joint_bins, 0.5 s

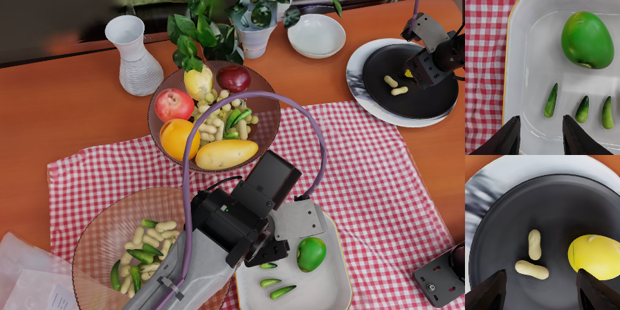R joints -26 101 66 -31 -12 -36, 378 -549 84, 45 0 -89, 18 -98 9, 53. L joints -64 135 120 -56 10 38, 208 -95 94, -1 -36 -93, -97 23 -8, 32. Camera 117 25 698, 38 -19 -91, -45 -89 0

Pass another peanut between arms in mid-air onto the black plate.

128 128 128 128 128 128 149 152 88 92 128 122 143 65
